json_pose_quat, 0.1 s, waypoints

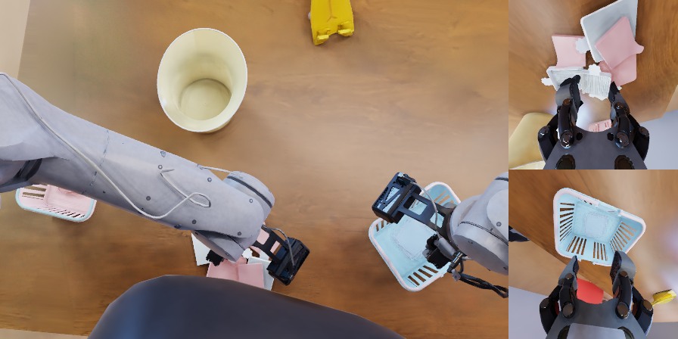R 344 -244 126, 0 0 -100, 94 -34 0, 61. L 244 72 34, -9 3 -100, -96 27 9, 48. Camera 195 12 1055, 17 6 -98, 30 -95 0
{"right": {"position": [0.344, -0.244, 0.126], "rotation": [0.002, -0.818, -0.576, 0.001], "gripper": 0.061}, "left": {"position": [0.244, 0.072, 0.034], "rotation": [0.026, 0.604, -0.796, -0.039], "gripper": 0.048}}

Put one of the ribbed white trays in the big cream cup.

{"right": {"rotation": [0.003, -0.818, -0.575, 0.003]}, "left": {"position": [0.241, 0.073, 0.032], "rotation": [0.030, 0.603, -0.796, -0.043], "gripper": 0.031}}
